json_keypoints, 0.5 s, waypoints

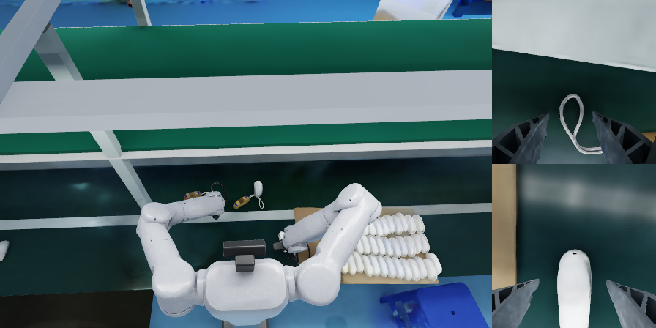R 259 -201 35, 21 3 -98, -14 99 0, 59. L 516 146 11, 47 8 -88, -17 99 0, 40. Camera -173 9 1390, 55 -3 -83, -4 -100 0
{"right": {"points": [234.1, -204.3, 152.0, 264.2, -240.1, 34.6, 253.5, -161.6, 34.7]}, "left": {"points": [459.9, 136.1, 116.6, 511.2, 175.3, 11.1, 521.2, 116.1, 11.1]}}

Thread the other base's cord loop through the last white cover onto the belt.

{"right": {"points": [247.2, -201.8, 135.7, 273.9, -217.6, 18.1, 268.3, -178.7, 18.2]}, "left": {"points": [461.1, 136.2, 110.2, 515.0, 155.3, 4.3, 518.2, 135.6, 4.2]}}
